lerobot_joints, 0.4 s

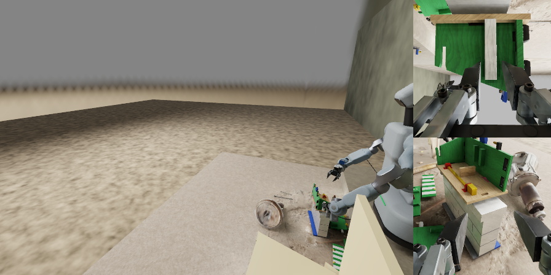R joints -66 37 1 70 33 38 -52, 372 -234 309, 40 87 -30, 92 -37 14, 52. L joints 12 -34 73 -62 125 35 -47, 422 211 284, 14 -86 -50, 99 16 -1, 23. Camera 602 1836 1219, 44 -86 -28, -89 -45 0
{"right_j1.pos": -66.3, "right_j2.pos": 36.8, "right_j3.pos": 1.0, "right_j4.pos": 70.3, "right_j5.pos": 33.1, "right_j6.pos": 37.9, "right_j7.pos": -51.6, "right_grip.pos": 51, "left_j1.pos": 11.5, "left_j2.pos": -34.1, "left_j3.pos": 72.8, "left_j4.pos": -61.7, "left_j5.pos": 124.9, "left_j6.pos": 34.7, "left_j7.pos": -46.7, "left_grip.pos": 22}

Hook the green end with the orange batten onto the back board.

{"right_j1.pos": -63.9, "right_j2.pos": 38.8, "right_j3.pos": 2.7, "right_j4.pos": 65.5, "right_j5.pos": 25.1, "right_j6.pos": 37.2, "right_j7.pos": -56.8, "right_grip.pos": 44, "left_j1.pos": 15.6, "left_j2.pos": -30.2, "left_j3.pos": 69.3, "left_j4.pos": -64.3, "left_j5.pos": 122.3, "left_j6.pos": 36.0, "left_j7.pos": -45.6, "left_grip.pos": 22}
